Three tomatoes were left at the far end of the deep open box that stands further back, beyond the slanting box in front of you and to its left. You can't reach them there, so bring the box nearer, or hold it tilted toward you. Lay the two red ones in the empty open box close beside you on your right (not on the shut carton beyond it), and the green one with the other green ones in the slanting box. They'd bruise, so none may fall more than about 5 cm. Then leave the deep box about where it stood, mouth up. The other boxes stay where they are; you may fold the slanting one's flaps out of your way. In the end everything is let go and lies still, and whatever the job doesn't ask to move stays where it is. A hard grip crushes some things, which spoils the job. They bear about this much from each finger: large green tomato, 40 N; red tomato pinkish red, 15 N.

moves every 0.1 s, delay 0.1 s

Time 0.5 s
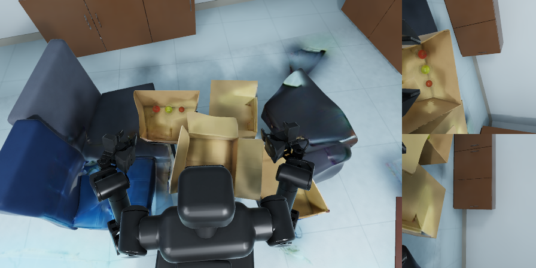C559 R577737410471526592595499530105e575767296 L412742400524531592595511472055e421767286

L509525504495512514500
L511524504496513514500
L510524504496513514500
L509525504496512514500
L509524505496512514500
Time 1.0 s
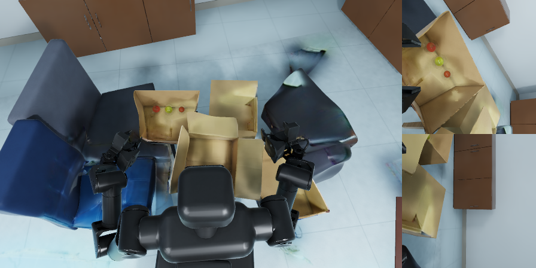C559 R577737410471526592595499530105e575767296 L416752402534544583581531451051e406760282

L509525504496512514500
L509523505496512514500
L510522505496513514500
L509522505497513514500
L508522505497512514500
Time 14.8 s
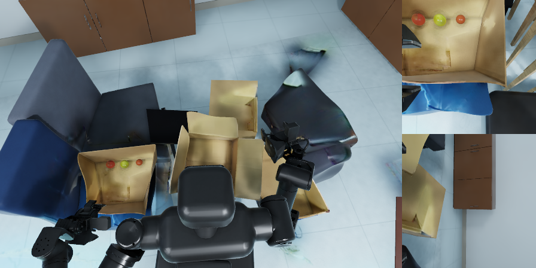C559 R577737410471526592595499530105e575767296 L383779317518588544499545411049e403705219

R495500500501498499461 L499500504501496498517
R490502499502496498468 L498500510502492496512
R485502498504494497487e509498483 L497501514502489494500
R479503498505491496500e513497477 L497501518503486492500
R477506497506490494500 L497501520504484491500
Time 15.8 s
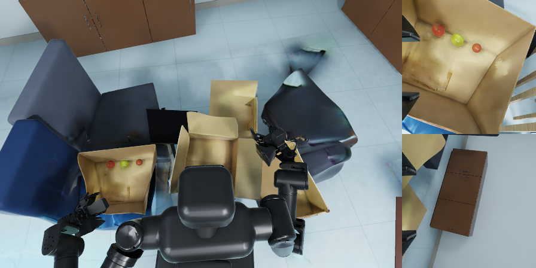C559 R559735408450512586583479551066e582765285 L378780331514579559547548425065e404715221

R472506496506488494500 L497501521504483490500
R472505497507488494500 L496501521504483491500
R472505498507489494500e514494502 L497501522504484491500
R472504498507489494500e514494505 L497500522504484491500
R471504497507488494500 L497500522504484490500
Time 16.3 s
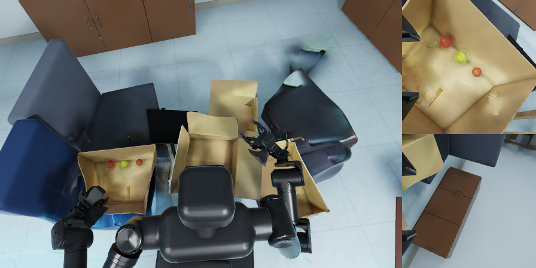C559 R545736406435506575568463563066e588762284 L375781341507573568574542447065e405725225

R472504498507488494500 L497503522504484491500
R472502498508489494500 L496506522504485492500
R472501498508489494500 L496511523503487492500
R472502498508488494500 L495516524503488493500
R473501498508488494500 L494521524503489494500
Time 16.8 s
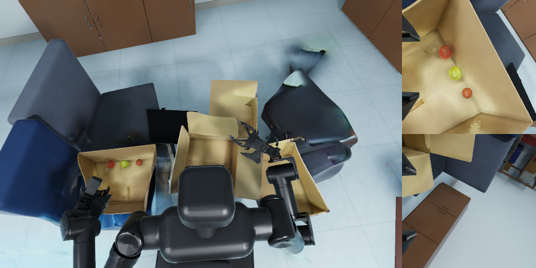C559 R531737403421504561551447568066e591761290 L371784351498569573590533472065e405737233

R472501499508488494500 L495524524502490494500
R472501499508489494500 L494526524502490494500
R472501499508489494500 L494525524502491494500
R472501498508488494500 L494525524502490493500
R472500498508488494500 L493525524502490494500
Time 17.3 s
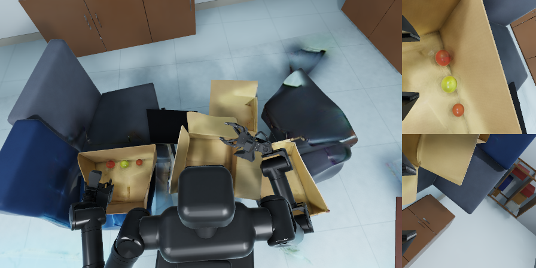C559 R517738401411504545531433568066e591760300 L367795362491566575596525490065e406748245

R473500499508489494500 L494526524502490494500
R472500499508489494500 L494526524502490494500
R472501498508488494500 L495526524502490494500
R472500498508488494500 L494525525502490494500
R472499499508489494500 L494525525503490494500
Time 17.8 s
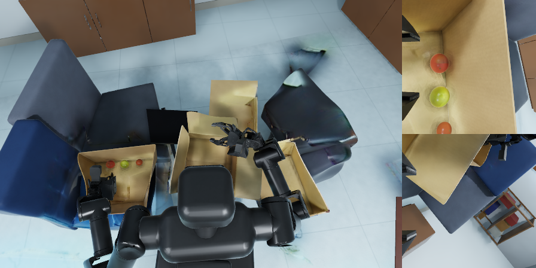C559 R504739399404509526510422561066e589759312 L363808373484565575598515508065e410758258

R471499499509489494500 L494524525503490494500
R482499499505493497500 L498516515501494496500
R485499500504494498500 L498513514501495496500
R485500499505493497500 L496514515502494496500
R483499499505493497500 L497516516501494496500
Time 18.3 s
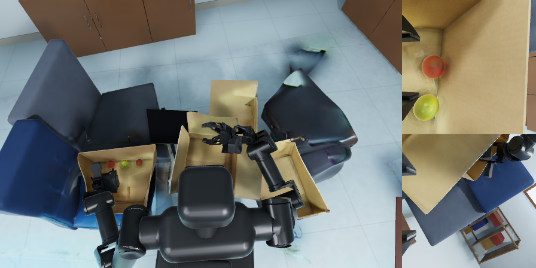C559 R494739398402513513496415553066e585757321 L360817382478563574597507522065e413763270

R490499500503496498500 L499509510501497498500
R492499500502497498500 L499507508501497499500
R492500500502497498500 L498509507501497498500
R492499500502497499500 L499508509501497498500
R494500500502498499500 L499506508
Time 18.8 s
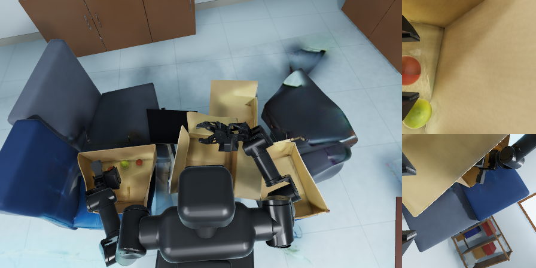C559 R489739397402516507489413548066e582755327 L358822386476563574596503529065e415764276

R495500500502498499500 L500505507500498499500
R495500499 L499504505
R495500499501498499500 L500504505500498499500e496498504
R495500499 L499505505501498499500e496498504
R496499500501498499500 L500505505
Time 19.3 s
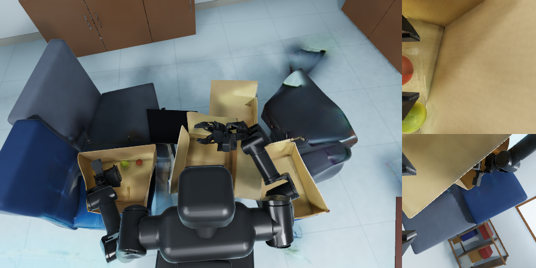C559 R487739397402517505486412545066e581754329 L357824389474563573595501532065e415764279

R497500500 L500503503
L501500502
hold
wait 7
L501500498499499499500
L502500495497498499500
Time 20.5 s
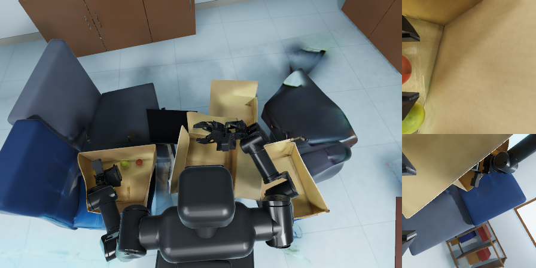C559 R486739397402518503485412544066e580754330 L358825389474563573595500533065e415764280

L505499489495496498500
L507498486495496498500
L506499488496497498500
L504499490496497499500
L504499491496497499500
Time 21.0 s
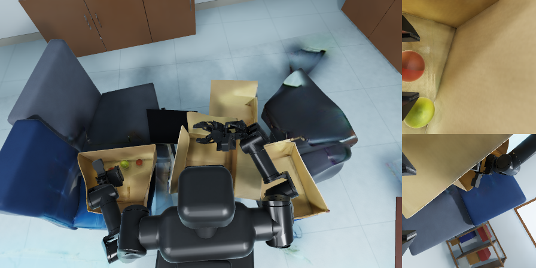C559 R486739397402518503485412544066e580754330 L360825385472569567593500538065e417765279

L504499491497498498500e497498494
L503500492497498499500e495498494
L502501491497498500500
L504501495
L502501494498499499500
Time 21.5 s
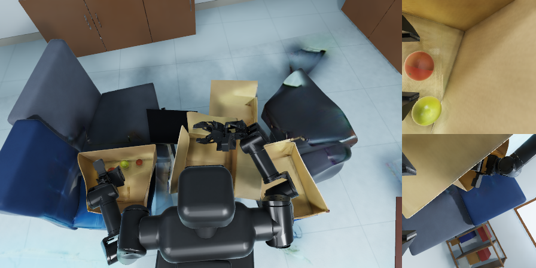C559 R486739397402518503485412544066e580754330 L362824382471572563591501541065e417765277

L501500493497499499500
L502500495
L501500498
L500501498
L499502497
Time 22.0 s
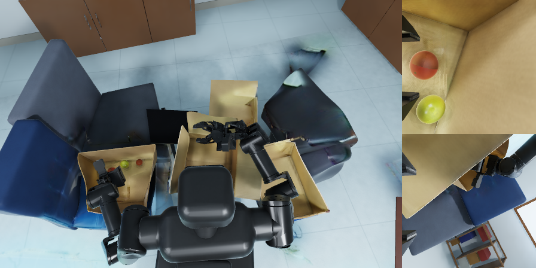C559 R486739397402518503485412544066e580754330 L363824381471574561591501542065e417765277

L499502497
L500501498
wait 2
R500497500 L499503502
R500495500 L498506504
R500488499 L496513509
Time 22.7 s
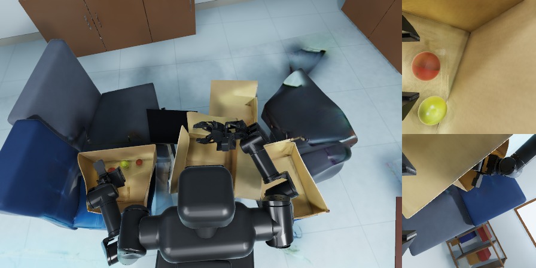C559 R486739397402518503485412545066e580753330 L363825380471574560591500542065e417765277

R501483499 L494517513
R502477499 L494520514500500500495
R502475499 L495520514500500500495
R502476498 L495518513
R502479498 L496515512
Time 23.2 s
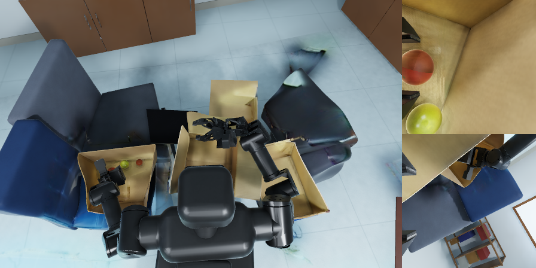C559 R486730396402518503485412545066e580752331 L360834386471574561591500543062e415765284

R502485500 L497510509
R502490500 L498507506
R502495500 L499503503500500500495
R502498500 L499500502500500500495
L499499502500500500495
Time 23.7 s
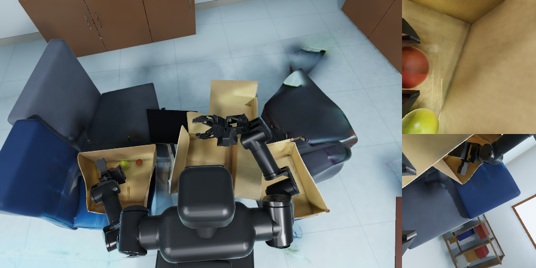C559 R486725395402518503485412544066e581751332 L359838389471574560590500543059e415764289

L499499502500500500495
L500499501500500500495
L500499501500500501495
L500499501500500501495
L500499501500500500495e496498499
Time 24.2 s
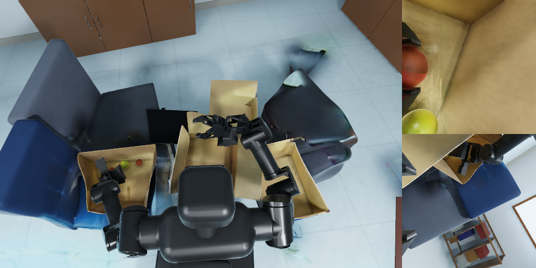C559 R487725395402518503485412544066e581751332 L359838389471575560590500543053e414764289

L500499501500500500495e496498499
L499500500500500500508
L501497497
L502492495
L504480490
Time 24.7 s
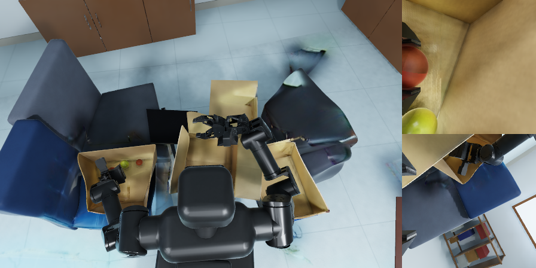C559 R487725395402518503485412544066e581751332 L359837388471575560590500543053e414764287

L506471487
L511466488501502500500
L516465492502503499500
L515471494502503499500
L519473498503504498500
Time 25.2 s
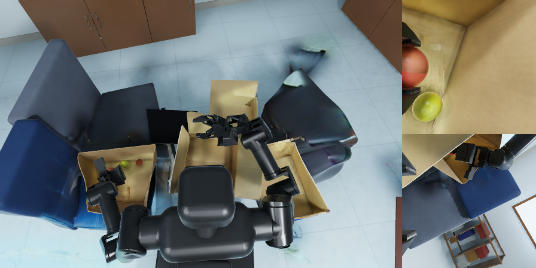C559 R487725395402518503485412544066e581751332 L364824383474574561591499541053e415764279

L524474500503505497500
L528472502503506496500
L517482502502503498500
L518483503502504498500
L525480503502506497500e496498493
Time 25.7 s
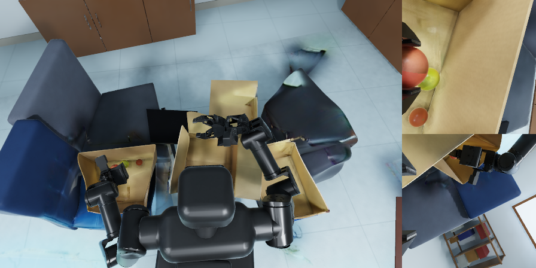C559 R487725395402518503485412544066e581751332 L374813383481573566594494534053e416765274

L530473505504507496500
L520482503503504498500
L521483502502504498500
L526480502502506497500
L530473505504507496500
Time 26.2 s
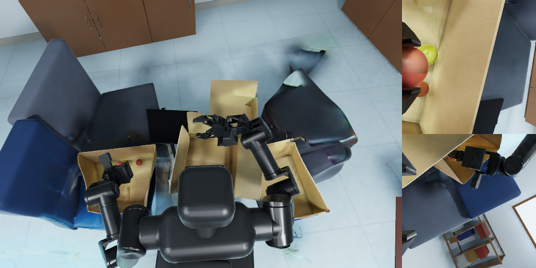C559 R487725395402518503485412544066e581751332 L386803385490570570596488526053e417765273

L521482503503505497500
L521482503502505497500e494497499
L526478503502506497500e493497500
L529474503503507497500
L521482503503505497500
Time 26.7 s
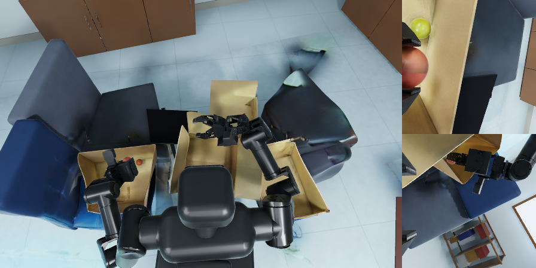C559 R487725395402518503485412544066e581751332 L398793387501567574597482516053e416764273

L521480504504506497500
L526476503504507496500
L530472504504508496500e490496504
L520480503503506497500e487494501
L519481502503507497500
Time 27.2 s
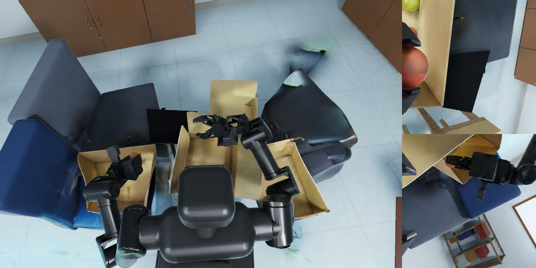C559 R487725395402518503485412544066e581751332 L409782389513562577597475504053e415764274

L526479501503509495500
L530472503505510495500
L520479502504506497500e487494501
L521480501503507497500e484492500
L525479500503509495500
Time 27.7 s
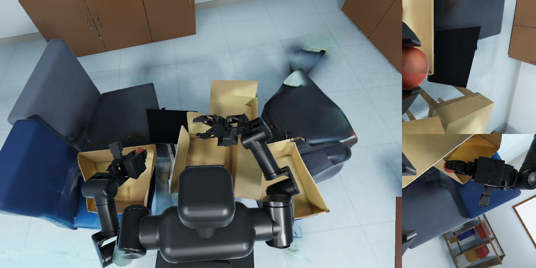C559 R487725395402518503485412544066e581751332 L420772390526555579595469491053e411762276

L529475501504510494500
L521481501503507497500
L521481501504507497500e483491502
L527477501504509495500e480488503
L530477500503510495500
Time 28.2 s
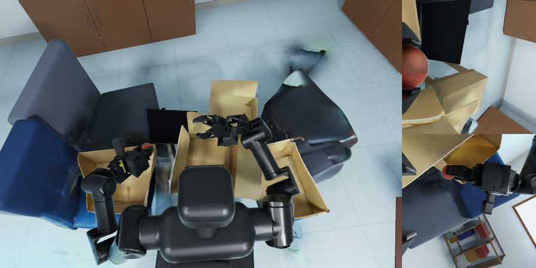C559 R487725395402518503485412544066e581751332 L431761391541547578590463476053e407760278

L521484501502507496500
L521481501503507496500
L526478500504509495500e487491508
L530473501505510495500e485490511
L520484500502507497500
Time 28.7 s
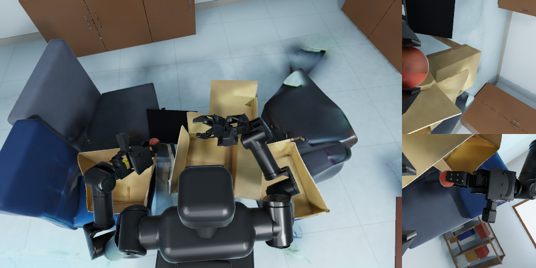C559 R487725395402518503485412544066e581751332 L442750392555538575582459461053e402758282

L522483500502507496500
L526478500503509495500
L531474500505510495500
L520484500503506497500e495495510
L522486501502506497500e496495511
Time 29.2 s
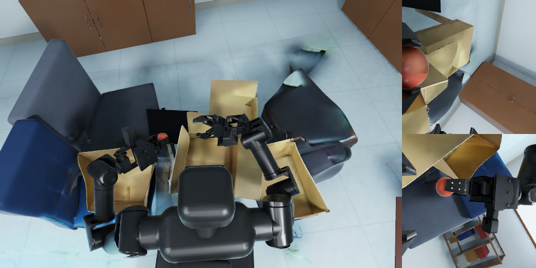C559 R487725395402518503485412544066e581751332 L454740394566529569574457448053e401756289

L528484501503508496500
L528483501503508495500
L528485502502507496500
L528487502502507497500
L526488501503507497500
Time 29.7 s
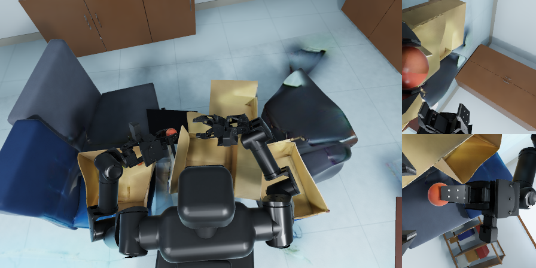C559 R487725395402518503485412544066e581751332 L466733395575522563565455438053e402756296

L515494501501504498500
L512496500500503498500
L513495500501503498500
L514495500501503498500
L512495500501503499500
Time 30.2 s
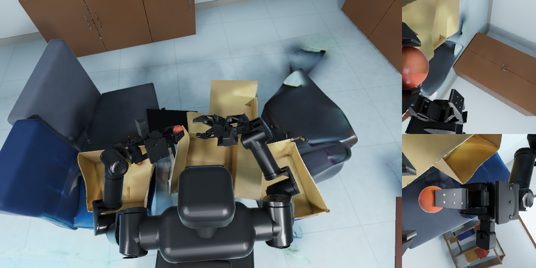C559 R487725395402518503485412544066e581751332 L473729396579517558559455433053e404756301

L509496500
L507497500500502499500
L507498500
L508498500500502499500
L508497499
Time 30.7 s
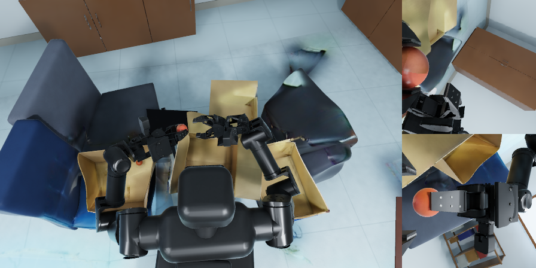C559 R487725395402518503485412544066e581751332 L477727397581515556556455430053e406756303

L506498499
L503499499
L502500498
L502500498
L502500498
L502500498
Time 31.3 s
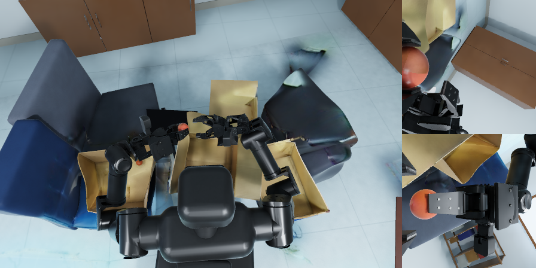C559 R487725395402518503485412544066e581751332 L478726397582514556556456430053e407756305

hold
hold
hold
hold
R495500500500500500495
R490501500500500500495
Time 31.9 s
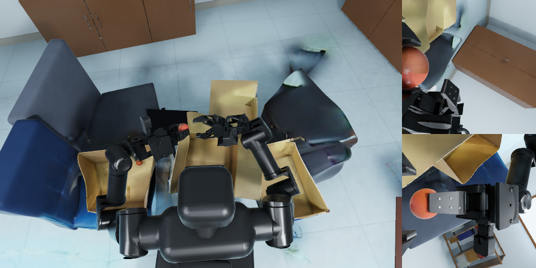C559 R487725396402518503485412544065e581751333 L479727397582514555555455430053e406756305

R479501499500500500495
R472502499
R471502499
R474503500
R482502501e498495507
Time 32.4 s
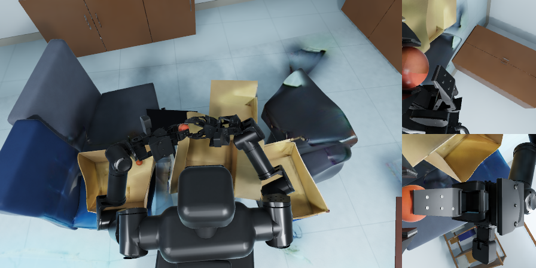C559 R477726395402519504485412544060e576752334 L479727397582515555555455430053e406756305

R487501500e504494507
R495502500500500499495
R498502499500500500495
R499501500500500500495
R499501500500499500495
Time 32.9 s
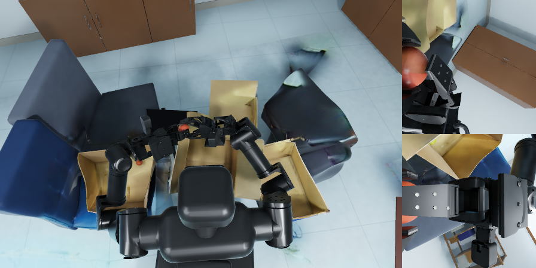C559 R473726395402518504486412545056e575751336 L479727397582515555555455430053e406756305

R499501500500500500495
R499500500500500500495
R499500499500500500495
R499500499500500500495
R500500499500500500495
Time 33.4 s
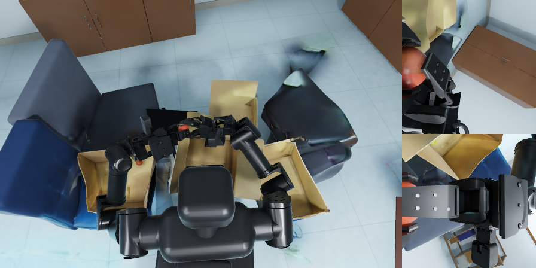C559 R472727396402518504485412545049e575751336 L479726397582515555555455430053e406756305

R500500500500500500495
R500500500500500500495
R500500500500500500495
R500500500500500500508 L500501500500501500516
L500501500500501500516
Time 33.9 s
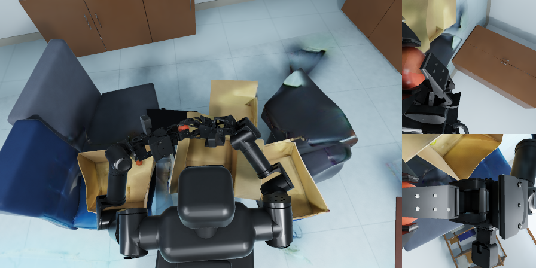C559 R472727395402518504485412545048e575751336 L479726397582514555555455430054e406756305

L499501501500500500512
hold
hold
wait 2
R503499499 L498499499
R507498499 L496499498
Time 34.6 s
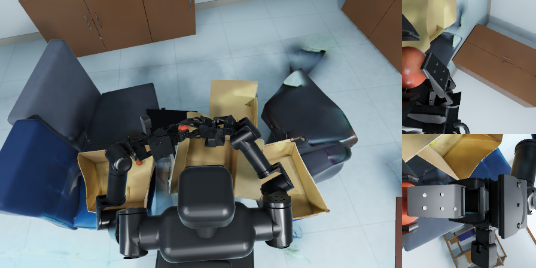C559 R472727395402518504485412545048e576751335 L479727397582514555555455429067e406756305

R516500498499501500500 L491499494
R524501498498503500500 L488498490
R530505496497505499500 L482497488
R533507494496506499500 L479497486
R535510493494507499500 L477499486
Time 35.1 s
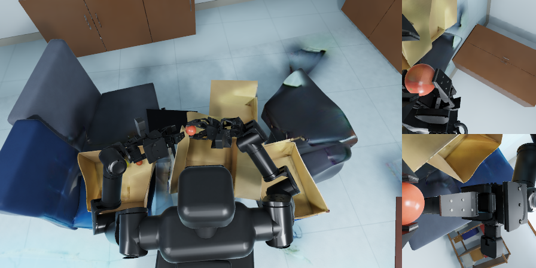C559 R482727394402518507487413548049e582752331 L473725393583514555555455429067e403755301

R535511493494508499500 L477500486500499501500
R535511492494509499500 L478505488499498502500
R535510491494509500500 L479509490499497502500
R535511491494508500500 L480514493498496503500
R535512492493508499500 L480518495498495504500
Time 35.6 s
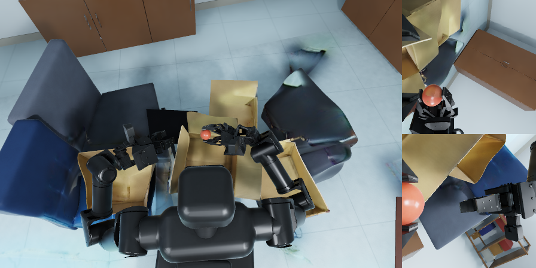C559 R499731391404521519494419558049e595753317 L462728388580517557558455432067e398754291

R535511492493508499500 L481520495498494505500
R535511492494508499500 L481521495498494505500
R535511492494508499500 L481521495498494505500
R535511492493509499500 L481521495497494504500
R535511492493509499500 L482521495497495504500
